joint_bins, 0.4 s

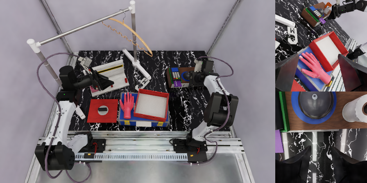R joints -12 96 67 -28 -7 -12, 388 -367 92, 55 0 -83, 4 -100 2, 40. L joints 2 59 52 -9 59 -19, 274 168 300, 53 -84 -13, -68 -51 53, 78. Camera -171 12 947, 50 0 -86, 0 -100 0

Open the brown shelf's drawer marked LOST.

127 131 124 133 128 127 118 128 128 128 128 128 128 231
